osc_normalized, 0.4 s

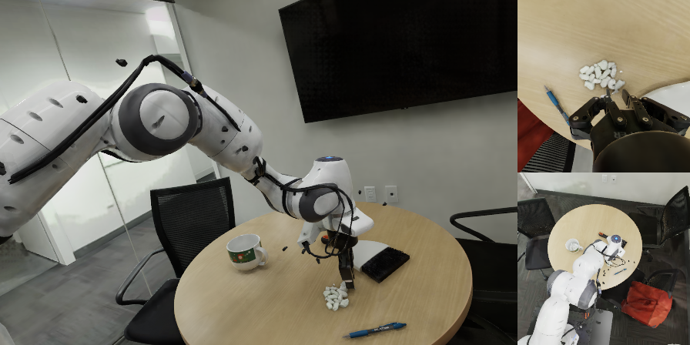R 655 -250 29, 0 1 -100, 97 23 0, 33. Camera -14 -514 560, 79 56 -25, 52 -83 -23

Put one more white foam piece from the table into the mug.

[0.002, -0.001, 0.009, -0.001, 0.002, -0.014, 0.23]
